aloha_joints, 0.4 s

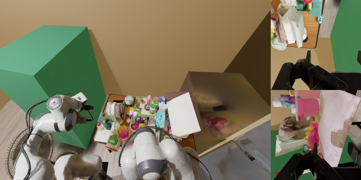R joints 70 36 30 -154 -98 86 93, 153 17 25, 94 24 -26, -25 -7 -97, 60. L joints 3 -63 9 -162 4 127 5, 347 370 382, 47 1 -88, -2 100 0, 88. Camera -102 -3 1123, 66 2 -75, 5 -100 2
[0.049, -1.097, 0.148, -2.822, 0.067, 2.219, 0.086, 1.00, 1.227, 0.634, 0.528, -2.692, -1.717, 1.505, 1.618, 0.69]

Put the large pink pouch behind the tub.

[0.049, -1.097, 0.148, -2.822, 0.067, 2.219, 0.086, 1.00, 1.232, 0.641, 0.526, -2.687, -1.714, 1.501, 1.622, 0.64]
